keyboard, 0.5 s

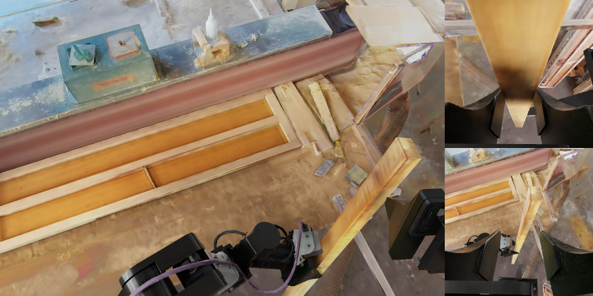R 234 413 140, -3 38 92, 100 2 3, 61. L 206 857 142, 96 27 -2, 4 -22 -97, 40. Camera 882, -1 88 47, 100 1 0

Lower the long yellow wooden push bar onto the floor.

R> x1 L> x40
